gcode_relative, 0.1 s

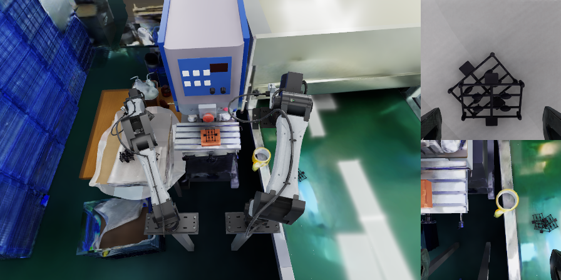R 273 -206 477, 46 0 -89, -1 -100 0, 98. L 511 368 129, 16 22 -96, 82 -58 1, 81. Camera -180 -4 1106, 52 1 -85, -1 -100 -1

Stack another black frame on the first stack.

T2 G91 G1 X-0.2 Y-0.5 Z-3.4 A0.0 B0.0 C0.0 S81.8
